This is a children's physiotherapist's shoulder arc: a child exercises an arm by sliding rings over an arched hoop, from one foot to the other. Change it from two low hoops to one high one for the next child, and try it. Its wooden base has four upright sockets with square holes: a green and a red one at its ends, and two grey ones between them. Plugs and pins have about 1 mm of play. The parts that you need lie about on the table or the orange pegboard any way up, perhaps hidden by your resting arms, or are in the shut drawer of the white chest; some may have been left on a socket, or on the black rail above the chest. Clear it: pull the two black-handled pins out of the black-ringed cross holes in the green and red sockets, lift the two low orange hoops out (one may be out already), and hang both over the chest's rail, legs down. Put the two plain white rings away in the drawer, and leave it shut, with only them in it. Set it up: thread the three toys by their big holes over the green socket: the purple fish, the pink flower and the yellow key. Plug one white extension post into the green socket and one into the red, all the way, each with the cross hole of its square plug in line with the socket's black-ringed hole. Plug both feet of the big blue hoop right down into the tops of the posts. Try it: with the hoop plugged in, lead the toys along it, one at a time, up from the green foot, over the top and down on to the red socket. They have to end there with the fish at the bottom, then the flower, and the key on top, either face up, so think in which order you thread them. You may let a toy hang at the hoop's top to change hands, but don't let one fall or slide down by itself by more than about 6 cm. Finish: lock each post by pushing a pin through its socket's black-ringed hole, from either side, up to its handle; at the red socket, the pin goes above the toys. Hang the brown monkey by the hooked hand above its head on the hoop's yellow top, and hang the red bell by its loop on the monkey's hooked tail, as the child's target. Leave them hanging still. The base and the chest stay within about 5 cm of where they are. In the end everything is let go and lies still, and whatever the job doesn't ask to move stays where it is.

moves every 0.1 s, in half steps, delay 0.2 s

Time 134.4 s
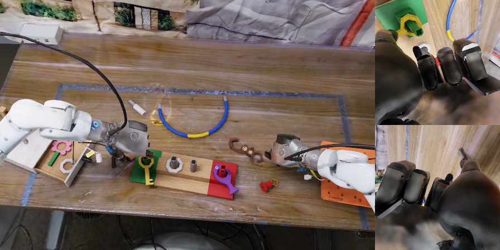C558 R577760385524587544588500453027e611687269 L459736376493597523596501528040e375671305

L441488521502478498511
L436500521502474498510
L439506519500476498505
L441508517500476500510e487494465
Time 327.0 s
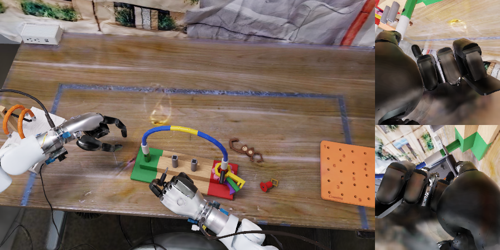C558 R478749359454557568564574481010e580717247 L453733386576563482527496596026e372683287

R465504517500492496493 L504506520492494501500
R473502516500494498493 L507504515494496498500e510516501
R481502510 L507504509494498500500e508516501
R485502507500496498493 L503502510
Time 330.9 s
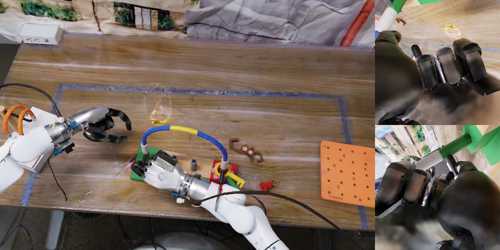C558 R467750374449560562569572487010e573720268 L455735392577561479521506597026e375686289

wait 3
R502500502500500500516
R502500502500500500516
R502500500500500500513
R500498500
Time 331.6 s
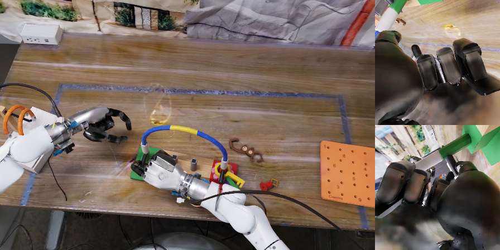C558 R467750374449560562569572487018e572720268 L455735392577561479521506597026e375686289

hold
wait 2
R508488497500500500506
R516478495500500500506
R531462485500502502505
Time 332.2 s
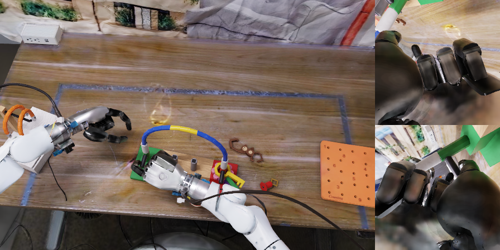C558 R467750374449560561569572487022e574719267 L455735392577561479521506597026e375686289

R542454475500504504500
R549456464497510508505
R551462458493514511500
R543472460493514511500
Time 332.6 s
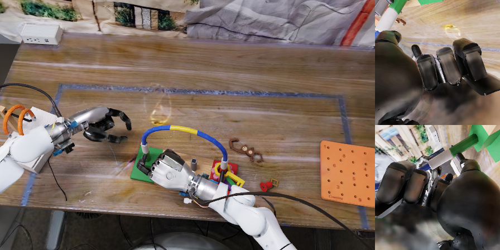C558 R475742370449559563566574484027e578718261 L455735392577561479521506597026e375686289

R547478462493516511500
R555480459493520513500
R563480455493522515500
R540490469495512508500
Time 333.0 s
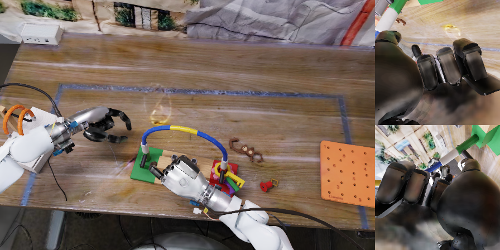C558 R485737363452558565557578473029e583716248 L455735392577561479521506597026e375686289

R542494473495512508507
R556486473495518510507
R568488466493522513500
R546492474495514508500
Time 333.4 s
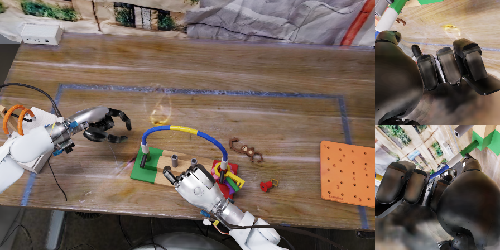C558 R495734358455557569547580464034e585713235 L455735392577561479521506597026e375686289

R551494480495514508500
R563490483495518512500
R575492480493522513500
R549496484495514506500
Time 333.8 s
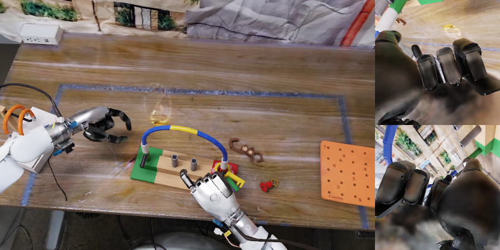C558 R506732354459557571536582456035e585708224 L455735392577561479521506597026e375686289

R549494490495514508508
R564492497493520513508
R576494498491524513500
R573498506489522513505
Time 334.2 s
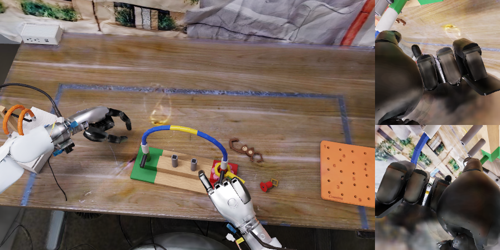C558 R517732353464557573524582448041e585705216 L455735392577561479521506597026e375686289

R571500514487522513500
R562498517489520511500
R556500528485522511500
R555506540481522514500
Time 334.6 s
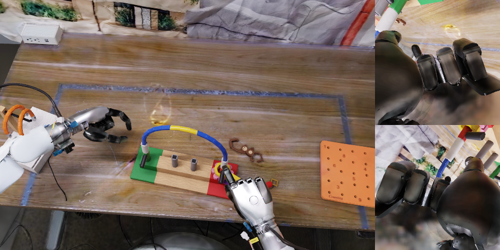C558 R531732355469561573509578439045e583703212 L455735392577561479521506597026e375686289

R541500533487516509500
R535502541487516509500
R534510553479520514500
R526502544487516511500
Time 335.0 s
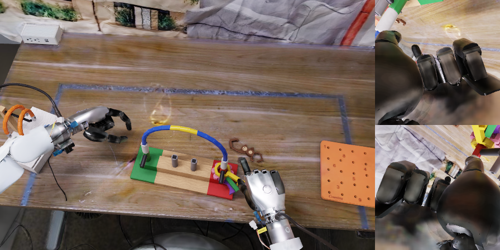C558 R540735361474568568494570428045e580706213 L455735392577561479521506597026e375686289

R516504545487514511500
R516520553477518516500
R510510543485512511500
R506510546485512513500
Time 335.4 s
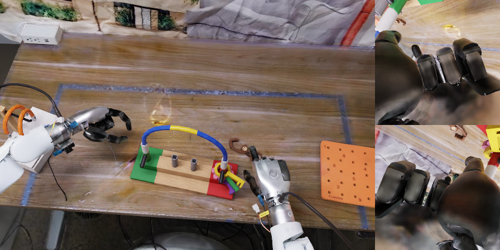C558 R546739371476576561479557420045e576711220 L455735392577561479521506597026e375686289

R510530551475516516500
R511534561472520520500
R509532561474518522500
R506536556474518522500
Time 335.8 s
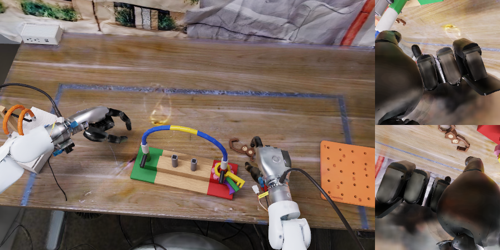C558 R549745380474583550464540416045e571718232 L455735392577561479521506597026e375686289

R508536550476518520500
R503520534485510513500
R502518526489508511500
R506524520487508511500
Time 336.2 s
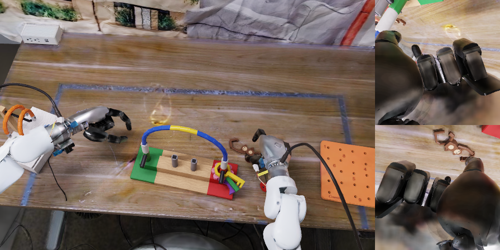C558 R551752388468586540451521415045e566722246 L455735392577561479521506597026e375686289

R505524518487508513500
R503516516489508511500
R505510512493506507500
R505506510496504504500
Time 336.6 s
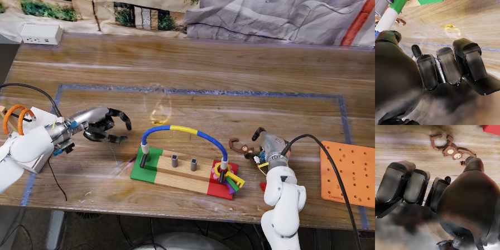C558 R552757391463587533445509417045e564723252 L455735392577561479521506597026e375686289

R504510506494504504500
R504514506492504505500
R505512508495504506500
R505510510495504506500
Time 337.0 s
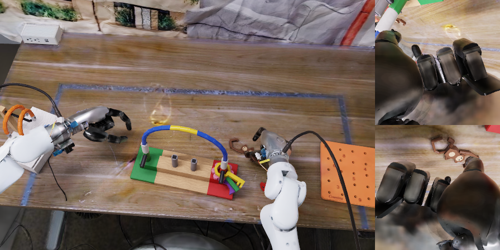C558 R553760392461587530443504418045e563724256 L455735392577561479521506597026e375686289

R504506506496504504500
R502500504
hold
hold
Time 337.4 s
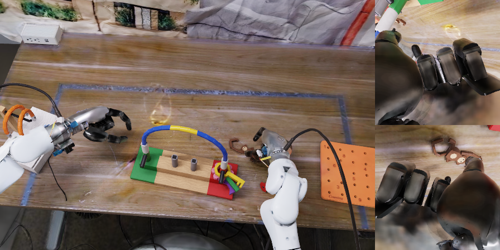C558 R553761394459587529441500419045e562724258 L455735392577561479521506597026e375686289

hold
R500506500
R498512502
R496516502
R494516500
R494510500
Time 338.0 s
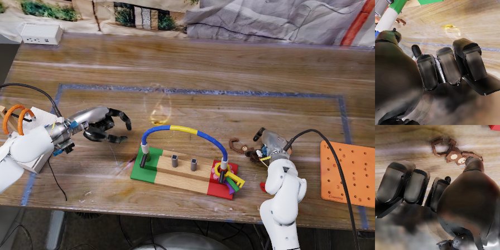C558 R553763394460587530441500419045e562724258 L455735392577561479521506597026e375686289

R492510501
R492514503
R490516503
R490516503
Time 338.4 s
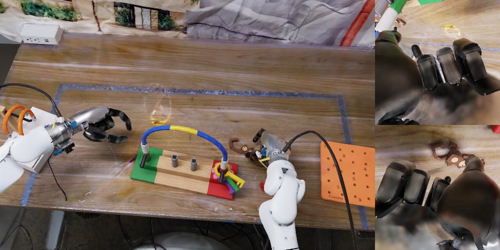C558 R553765394460587530441500419045e561724258 L455735392577561479521506597026e375686289

R490514503
R490514503
R490514503
R490514503
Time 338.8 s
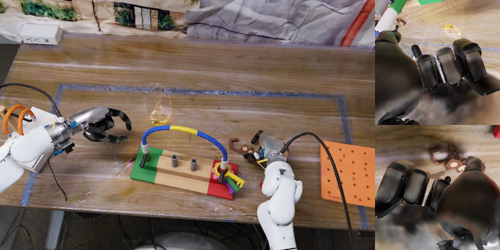C558 R552768395460587530441500419045e561724258 L455735392577561479521506597026e375686289

R492516501
R492512501
R494512500
R494510500
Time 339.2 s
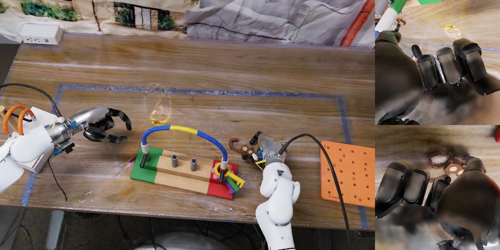C558 R552770395460587530441500419045e560724259 L455735392577561479521506597026e375686289

R494508498
R494508498
R500500500
hold
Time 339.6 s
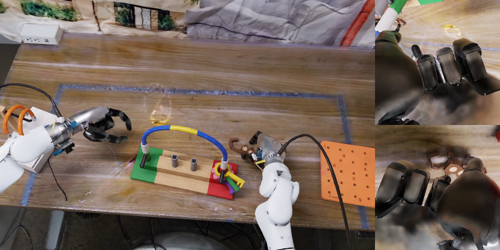C558 R552771396460586530441501419045e560724259 L455735392577561479521506597026e375686289

hold
hold
R500500500502500500460
R500500500502500500460
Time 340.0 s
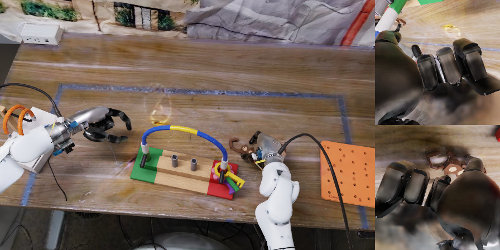C558 R551771396459586530441500419045e560724259 L455735392577561479521506597026e375686289

R500502498500500500479
R500504498498500500485
R500504498498500500485
R500504498500500500485
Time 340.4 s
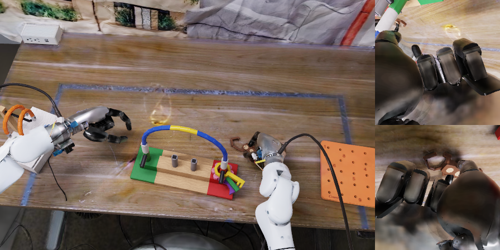C558 R551770396459586530441501419018e560724259 L455735392577561479521506597026e375686289

hold
R500504496
R500504496
R500504498
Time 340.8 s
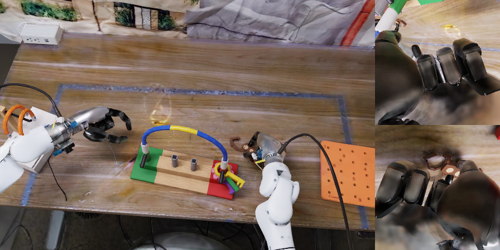C558 R551770396459586531441501419018e560724259 L455735392577561479521506597026e375686289

R500504498
R500504498
R500504498
R500504498
R500502498
R500486496
R498470496502500500490
R491442489514500501490
R487424483522498502490
R485424465531498506490
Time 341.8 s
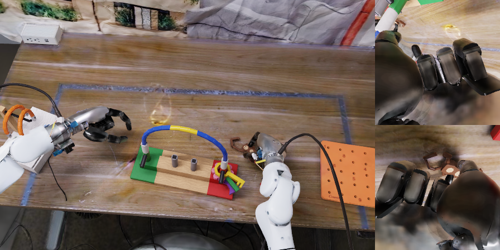C558 R550765395459585533441503419018e560724255 L455735392577561479521506597026e375686289

R484426457537498507490
R490440447539498509490
R496448446537498509490
R508456445535498511490
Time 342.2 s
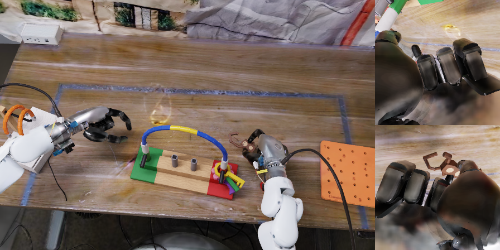C558 R547750388454572552442520421018e559723241 L455735392577561479521506597026e375686289

R512458445535496511490
R517462442535494513490
R519470440533492513490
R525474440529490516490
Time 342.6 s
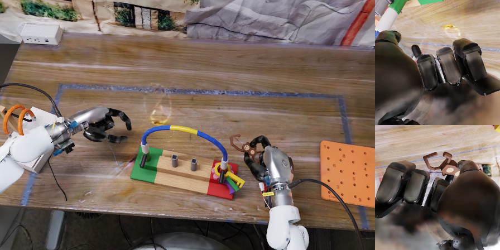C558 R547740378446551567442535426017e561719226 L455735392577561479521506597026e375686289

R525474438527488516490
R527472438526484518490
R525472436526482520490
R519486462515490509490
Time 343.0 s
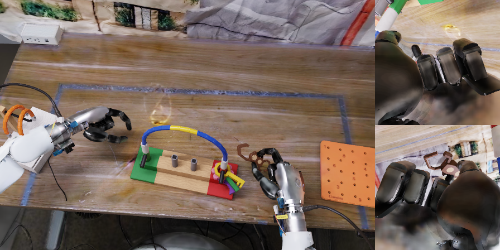C558 R550733366434528569443542429017e567715219 L455735392577561479521506597026e375686289

R515486463511488511490
R510468449516480521490
R513468441514476525490
R508472445510474523490
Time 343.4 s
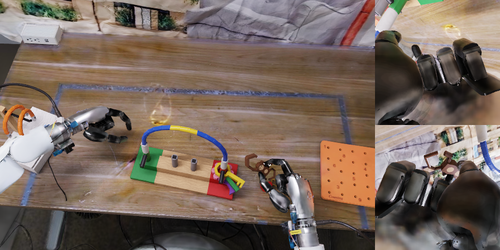C558 R553728356424511564446543428015e574712219 L455735392577561479521506597026e375686289

R492470450504472526490
R484470453500472528490
R469472460496472526490
R459476465492474527490
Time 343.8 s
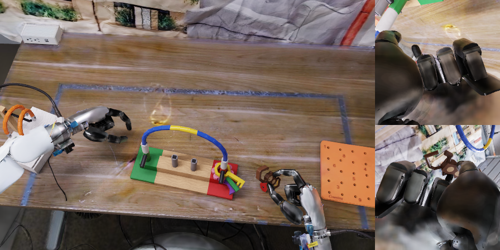C558 R555720346414492550450537421014e583709222 L455735392577561479521506597026e375686289

R446474474488476529490
R436472481484476531490
R425474494482480532490
R418474501480482530490
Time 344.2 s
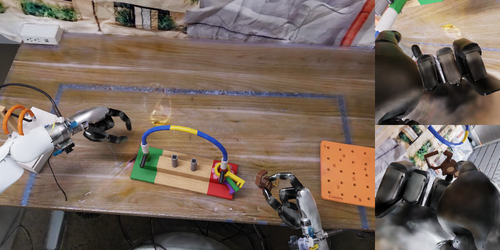C558 R548715342411477538457520412014e589705222 L455735392577561479521506597026e375686289

R414474509478486528490
R417474515480490526490
R435478511486494521490
R437480517485496519490
